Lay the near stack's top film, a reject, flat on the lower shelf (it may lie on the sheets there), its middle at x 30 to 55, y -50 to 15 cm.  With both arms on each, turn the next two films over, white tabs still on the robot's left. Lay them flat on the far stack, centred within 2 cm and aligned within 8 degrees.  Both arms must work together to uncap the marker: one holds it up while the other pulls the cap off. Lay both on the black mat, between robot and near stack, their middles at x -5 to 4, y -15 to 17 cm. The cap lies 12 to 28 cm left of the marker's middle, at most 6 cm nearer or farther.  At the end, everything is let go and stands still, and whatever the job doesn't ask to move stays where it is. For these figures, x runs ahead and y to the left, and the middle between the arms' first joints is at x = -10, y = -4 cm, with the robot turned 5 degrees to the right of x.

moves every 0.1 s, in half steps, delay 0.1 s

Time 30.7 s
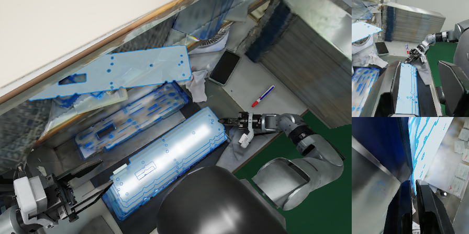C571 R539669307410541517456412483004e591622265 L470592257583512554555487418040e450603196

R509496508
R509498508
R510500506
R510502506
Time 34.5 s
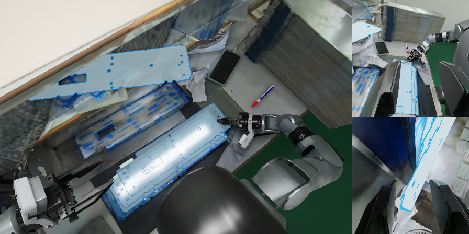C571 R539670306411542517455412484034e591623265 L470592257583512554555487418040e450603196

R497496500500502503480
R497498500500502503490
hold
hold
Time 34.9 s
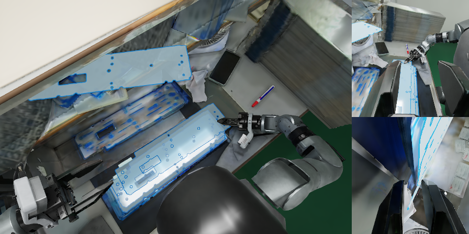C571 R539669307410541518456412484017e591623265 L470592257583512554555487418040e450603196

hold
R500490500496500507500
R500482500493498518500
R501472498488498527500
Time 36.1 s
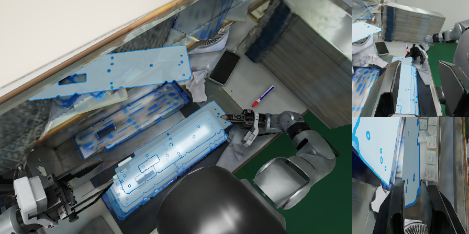C571 R539659306401510513490401497015e588624269 L470592257583512554555487418040e450603196

R500498500500498500485
hold
hold
hold
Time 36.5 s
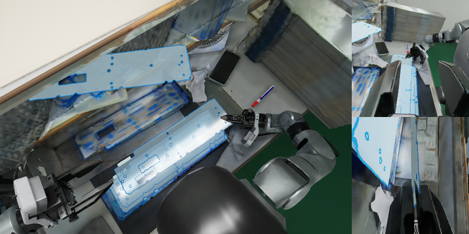C571 R539659306401509513490401497002e588624269 L470592257583512554555487418040e450603196

hold
R503484497502498501499
R503466497503498503499
R502432491514492509499
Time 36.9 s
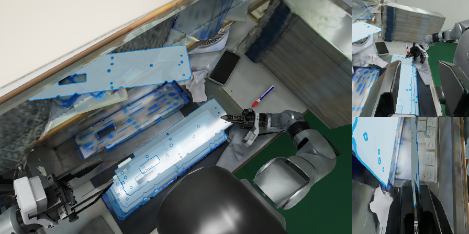C571 R539658306401510512489401497002e589623269 L470592257583512554555487418040e450603196

R499406489521488515499
R487400487530484520499
R475406489535482524499
R467416493539484525499
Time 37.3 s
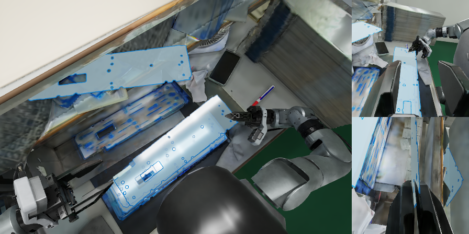C571 R539645303400503504496401484002e592617267 L470592257583512554555487418040e450603196

R464422493540484523499
R464428493539486522499
R462430492540486521499
R461430493540486521499
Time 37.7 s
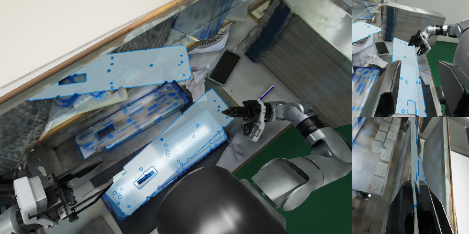C571 R533632302401491494511407464002e592616268 L470592257583512554555487418040e450603196

R462430492540486521499
R464432493539486519499
R465432492539486519499
R464434490540486521499
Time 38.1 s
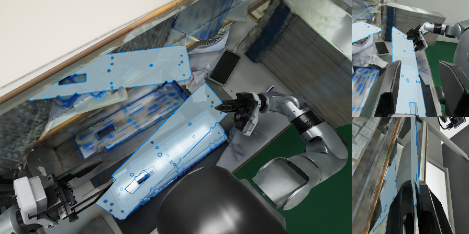C571 R527622301403482483524418448002e591617271 L470592257583512554555487418040e450603196

R464434490540486521499
R466436487540486518499
R469438484538488516499
R477444475540490515499
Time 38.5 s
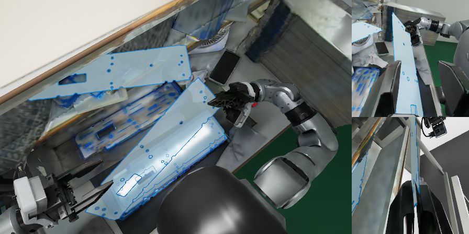C571 R519609299408477467540438432002e588617277 L470592257583512554555487418040e450603196

R483446467542492515499
R485446462545492514499
R487444460548494514499
R487444460545494514499
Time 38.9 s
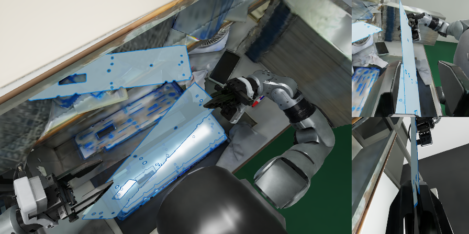C571 R516601293412480456548459422002e586616280 L470592257583512554555487418040e450603196

R487446460545494514499
R489454470537496512499
R492466478528498510499
R496480489515500507499
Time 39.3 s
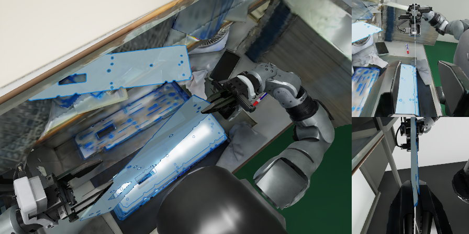C571 R513593287415486449553481418002e585614282 L470592257583512554555487418040e450603196

R498488496509500505499
R500492500
R502492501
R502492501
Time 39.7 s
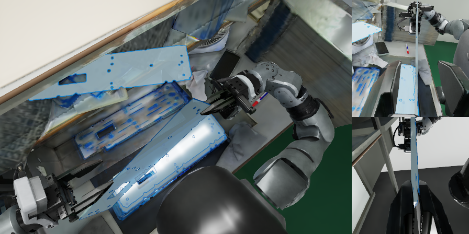C571 R513592286416487447554485417002e585613282 L470592257583512554555487418040e450603196

R502492501
R502494501
R502496501
hold
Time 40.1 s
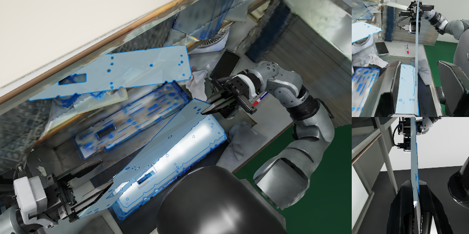C571 R513591286416487447554486417002e585613282 L470592257583512554555487418040e450603196

hold
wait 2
L507506504497502503491
L515514507495502506491
L528528516490502512495
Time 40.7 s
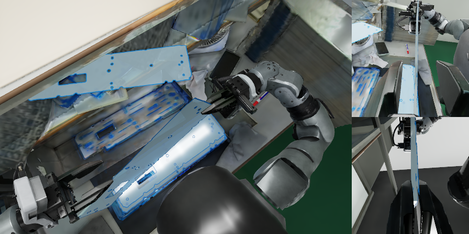C571 R513591286416487447554487417002e585613282 L471592258583513554555487417034e450603196

L533536520487502515500
L527528515490504512500
L522528514491502511500
L520526514492502509500
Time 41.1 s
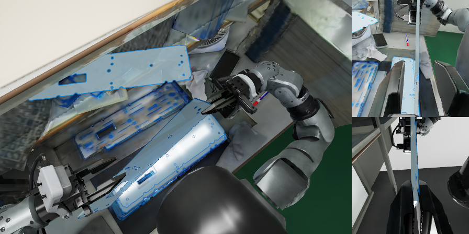C571 R513591286416487447554487417002e585613282 L475596260583522551555487417032e449603198

L519524511492502509500
L515520510492502506500
L514516509493502505500
L512514507495502503500
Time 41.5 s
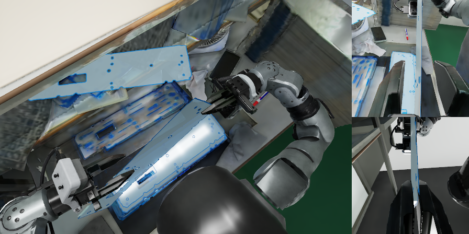C571 R513591286416487447554487417002e585613282 L478600262582528549554487417032e449603199

L510514506496500505500
L509512505496500505500
L510512506496502505500
L508510506
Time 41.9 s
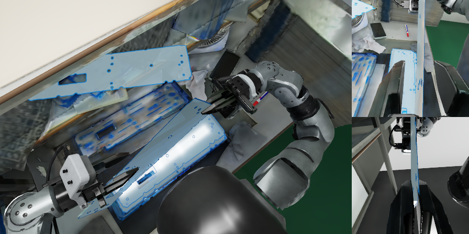C571 R513591286416487447554487417002e585613282 L480601263581532549555487417032e449603201

L505508504497500503469
L503506503499500502469
L502504501499500502484
hold
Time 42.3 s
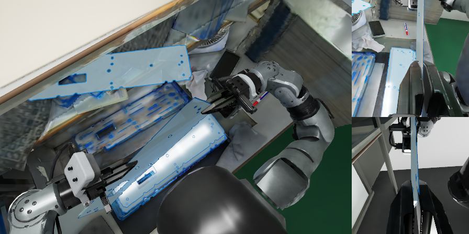C571 R513591286416487448554487417002e585613283 L481602263581533548554486417002e449604201

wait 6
R497496495506498505499 L500500497506498502499
R495494491512494507499 L498498493512496507499
R493490484524490515499 L496494486524492515499
R491488479531488519499 L494490482531488519499
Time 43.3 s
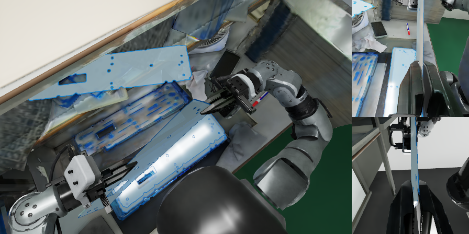C571 R513591286416487447555489417002e584614283 L481603263580533549555489417002e449604200

R492486475536486522499 L494488479537488521499
R494486476538486524499 L495484481540488523499
R495490481532488521499 L496482483536490522499
R496494483526492516499e496486507 L496482486530492520499
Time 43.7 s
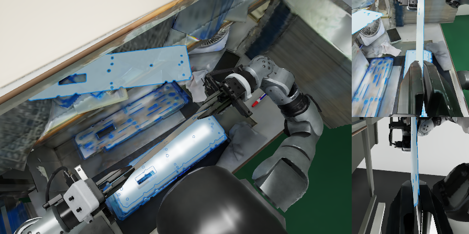C571 R511589282423490438561514422002e580615286 L479603259573529562562513422002e453606190

R498498490514496509499e503484503 L496488492517496514499
R500500494506498502499 L498494496508498506499
R500502497500498500530 L498496499
R498502499501498498530
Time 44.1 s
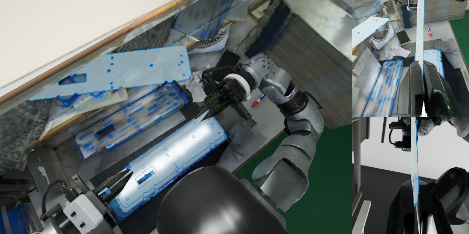C571 R511588280425491435562525426006e580613287 L479601258569528567563524426002e454610188

R498502499500498497520
hold
hold
hold
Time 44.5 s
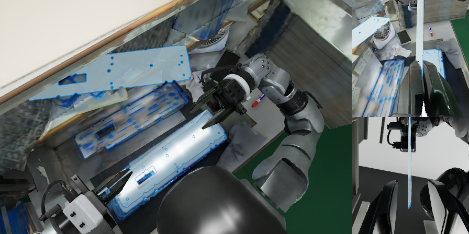C571 R510588280426492434563525426030e580613288 L479601258568528568563524426002e454610188

hold
R506500508500504500500
R511498512500506500500
R515496513502508501500
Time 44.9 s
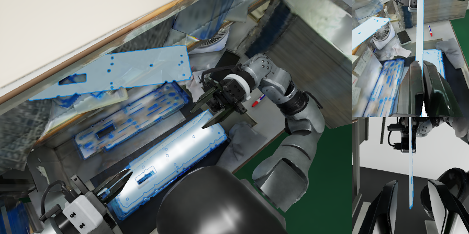C571 R511588281425492434562524426030e580613287 L479601258568528567563524426002e454610188

R515494513502506501500
R514494512502506501500e516482490
R511494512e516480490
R511492509502504504500
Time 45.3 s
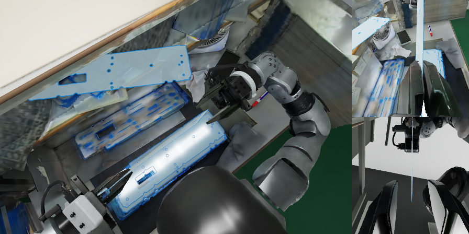C571 R513588283422493438560523423030e582612286 L479601258568528567563524426002e454610188

R511490509500504506500
R511494509
R509494508500504503500
R509496508e511486491
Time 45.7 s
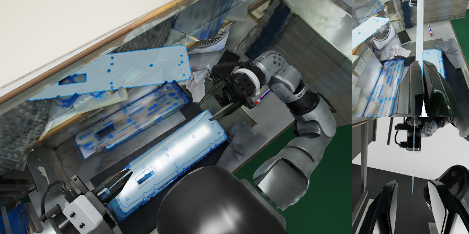C571 R515587284421492439558524422030e584610284 L479601258568528567563524426002e454610188

R508496506502504501500e512484492
R509494505
R509492505502504504500
R508494506
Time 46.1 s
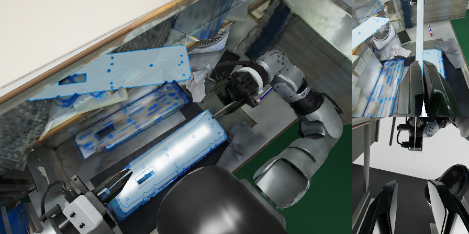C571 R516587285420492441556524421031e585608283 L479601258568528567563524426002e454610188

R508496506
R508496506500504503500
R508496506e509488492
R508496506502504501500e509486492
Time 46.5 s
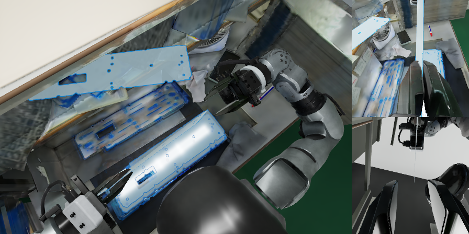C571 R517587286419492442555524420031e586608283 L479601258568528567563524426002e454610188

R508494506
R505494504
R503496503
hold
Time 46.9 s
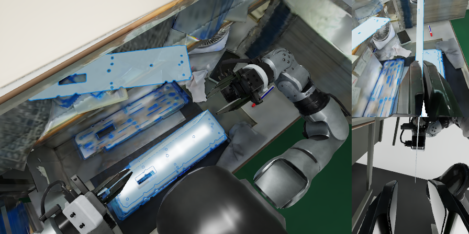C571 R518587287418492443554524419031e587606282 L479601258568528567563524426002e454610188

hold
L502512507502498507499
L503522513503496513499
L505548525508490525499
L505564535511486533499
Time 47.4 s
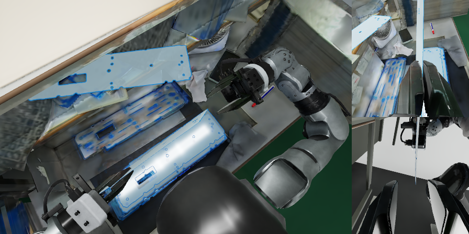C571 R518587287418492443554525419031e587606282 L479603259566530569563528428002e454611188

L506574539512484539499
L507576542513484540499
L507550526511490527499
L507550526511490527499
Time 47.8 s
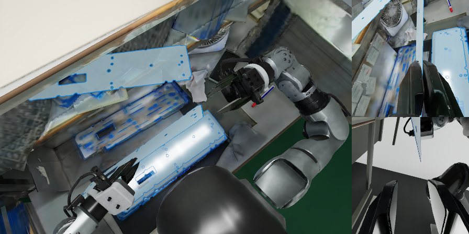C571 R518587287418492443554525419031e587606282 L479615266552538577562546436002e455615188

L504558532511488533499
L505546525508492525499
L503546531506494524499
L498550543509494523499
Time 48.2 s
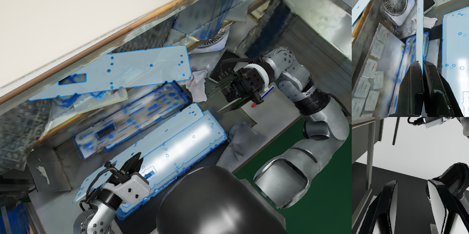C571 R518587287418492443554525419031e587606282 L479624271540541582557558442002e455617189

L499552541506494521499
L494556545502496520499e491518539
L488556552500496518499e491524548
L485560558500498518499
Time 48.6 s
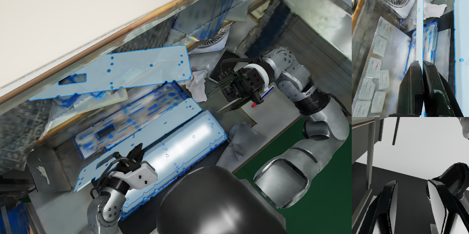C571 R518587287418492443554525419031e587606282 L478632279532542585551567447002e453620195

L492544538500500513499
L489542538500500516499
L489542548503500518499
L488548561505500519499
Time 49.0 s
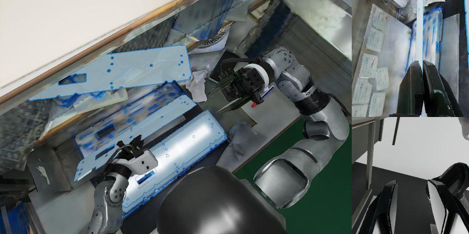C571 R518587287418492443554525419031e587606282 L476641287528546585547570447002e453624202

L492534540503500515499
L491532542503500515499
L490534552504500517499
L490542562505500519499
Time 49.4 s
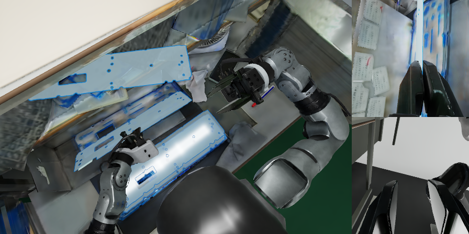C571 R518587287418492443554525419031e587606282 L473648293523548585542574447002e454627209

L485550558506500521499
L482554556507502519499
L489534538507502514499
L495524527506504508499
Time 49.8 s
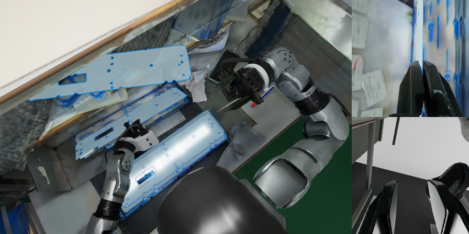C571 R518587287418492443554525419031e587606282 L470659304517549586535578449002e457631218

L498518524509504505499
L502512523509504505499
L506508515505504504499
L509504508
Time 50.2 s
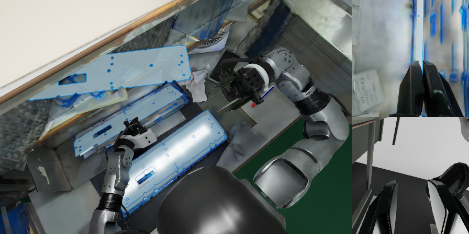C571 R518587287418492443554525419031e587606282 L467663307515546588532582452002e458632221

L512500505
L512500505500504500514
L512498505500504500511
L512494505503504500506
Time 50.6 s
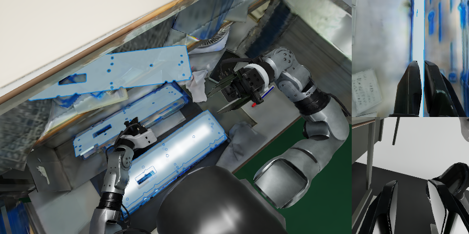C571 R518587287418492443554525419031e587606282 L467664307515547587531581451005e458632221

L512490505
L509490505
L506492505
L504502501494500495511
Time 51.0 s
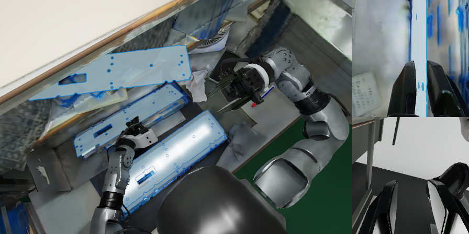C571 R518587287418492443554525419031e587606282 L468664308516546587531581451011e459632222

L505512497486500491511
L506526490474500484510
L506532487468498479505
L504532485462498476500
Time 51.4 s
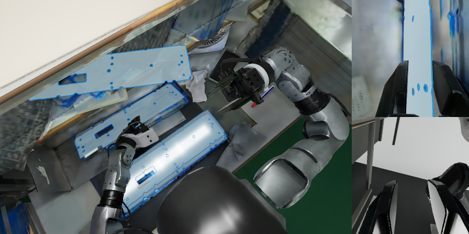C571 R518587287418492443554525419031e587606282 L470667307520553582535574443025e459632223

L504528485461498475500
L505518481471498481500
L506514477480496486500
L511502475491498492500
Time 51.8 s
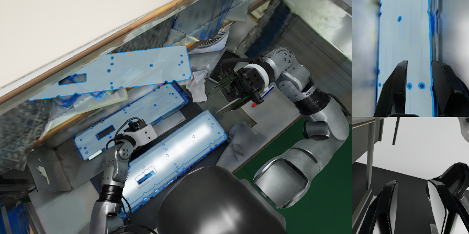C571 R518587287418492443554525419031e587606282 L471671304527565571543558431026e459631225

L513496472494498495500
L514472470500498500500e496508468
L516450472506498502500e493504465
L507416464507500495513
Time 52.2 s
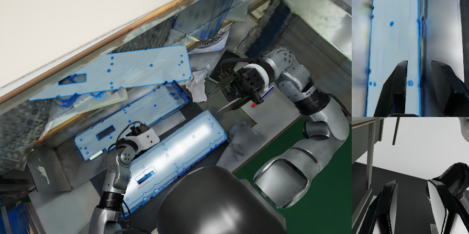C571 R518587287418492443554525419031e587606282 L475668299529567569545554429026e458631221

L500396453504502483513
L499390445500506466507
L499392442496508458500
L496394442494508454500
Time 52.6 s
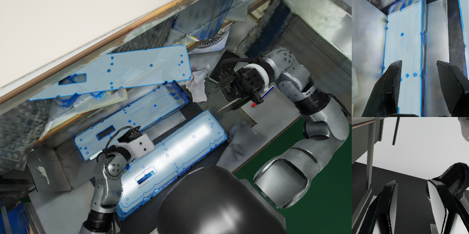C571 R518587287418492443554525419031e587606282 L474651291537562569549550429038e454627213

L496394442493508452500
L495394441493508450500
L493394440493508450500e493480474
L492394438493506452500e495480478
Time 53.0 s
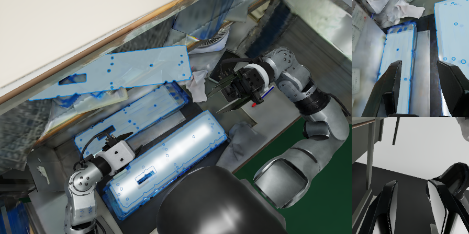C571 R518587287418492443554525419031e587606282 L474633281557552564557532424038e451621207

L486394439493504452500
L485394437492506454500
L486394439491506451500
L486392439491506451500
